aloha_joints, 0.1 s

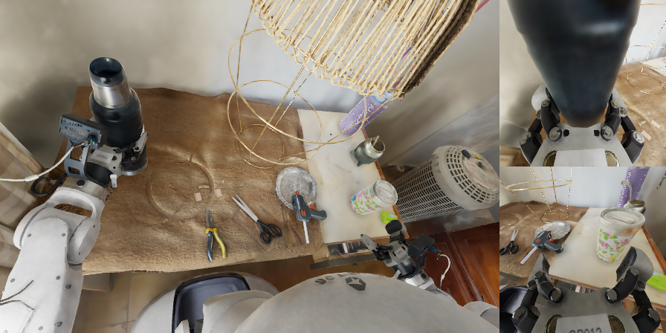R joints -156 -72 128 -114 -65 -36 -24, 244 -399 100, 96 25 -11, 25 -97 -1, 125. L joints 105 -64 -93 -106 62 -17 -2, 494 282 195, 93 -36 0, -36 -93 1, 91. Camera 149 197 701, 41 -32 -85, -14 -95 29
[1.837, -1.125, -1.625, -1.849, 1.088, -0.299, -0.027, 0.72, -2.714, -1.251, 2.233, -1.985, -1.142, -0.620, -0.422, 0.99]

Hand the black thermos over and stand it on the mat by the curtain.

[1.799, -1.132, -1.633, -1.810, 1.099, -0.269, -0.034, 0.39, -2.681, -1.242, 2.248, -1.947, -1.115, -0.597, -0.399, 1.00]
